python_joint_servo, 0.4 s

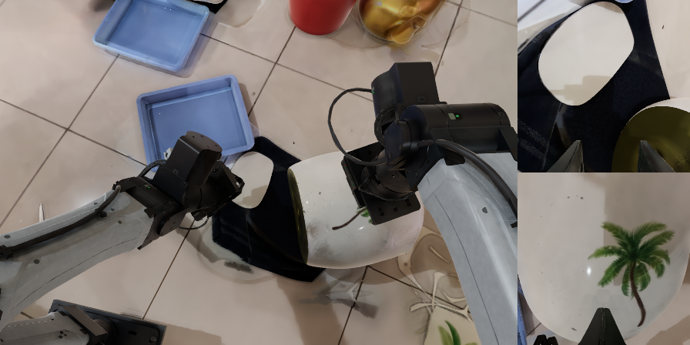R joints 15 99 86 -74 0 73, 315 -147 271, 4 2 -100, -85 -53 -5, 0. L joints -23 94 38 -4 10 -69, 311 72 143, 40 -36 -85, 58 -62 53, 35. Camera 158 -16 773, 29 7 -95, 22 -98 0
right.servo_j([0.256, 1.732, 1.493, -1.286, -0.002, 1.275])
right.gripper.move(0.000)
left.servo_j([-0.394, 1.634, 0.671, -0.076, 0.179, -1.201])
left.gripper.move(0.035)

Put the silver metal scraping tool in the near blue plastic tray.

right.servo_j([0.246, 1.610, 1.533, -1.288, 0.014, 1.263])
left.servo_j([-0.183, 1.621, 0.622, -0.285, 0.140, -1.042])
